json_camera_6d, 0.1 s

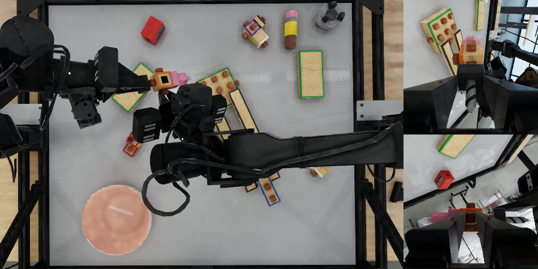R -74 -78 522, -53 -66 54, -82 23 -52, 13. L -120 -95 497, 85 1 52, 52 -6 -85, 30. Camera 716, -1 -1 -100
{"right": {"position": [-0.074, -0.078, 0.522], "rotation": [-0.221, 0.717, 0.661, -0.820, 0.230, -0.524], "gripper": 0.013}, "left": {"position": [-0.120, -0.095, 0.497], "rotation": [-0.023, -0.998, 0.061, 0.518, -0.064, -0.853], "gripper": 0.030}}

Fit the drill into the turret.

{"right": {"position": [-0.074, -0.078, 0.522], "rotation": [-0.221, 0.717, 0.661, -0.820, 0.230, -0.524], "gripper": 0.000}, "left": {"position": [-0.117, -0.096, 0.498], "rotation": [-0.020, -0.998, 0.059, 0.517, -0.061, -0.854], "gripper": 0.000}}
